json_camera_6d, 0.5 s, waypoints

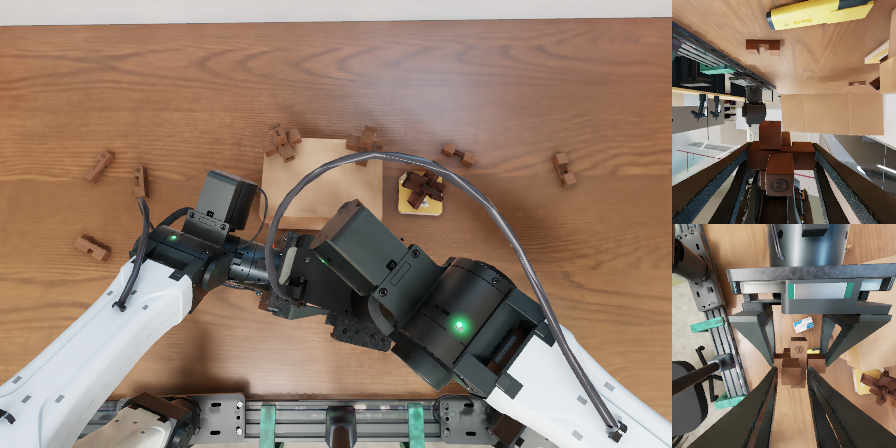R 7 90 497, -36 14 92, 24 -94 24, 31. L -1 87 533, 91 30 29, 24 -94 24, 61. Camera 705, -1 -25 -97
{"right": {"position": [0.007, 0.090, 0.497], "rotation": [-0.901, -0.306, -0.306, 0.240, -0.942, 0.235], "gripper": 0.031}, "left": {"position": [-0.001, 0.087, 0.533], "rotation": [-0.348, 0.149, 0.926, 0.238, -0.941, 0.241], "gripper": 0.061}}

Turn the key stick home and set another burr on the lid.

{"right": {"position": [0.004, 0.092, 0.505], "rotation": [-0.902, -0.311, -0.300, 0.244, -0.940, 0.240], "gripper": 0.030}, "left": {"position": [-0.001, 0.087, 0.533], "rotation": [-0.347, 0.149, 0.926, 0.239, -0.941, 0.241], "gripper": 0.020}}
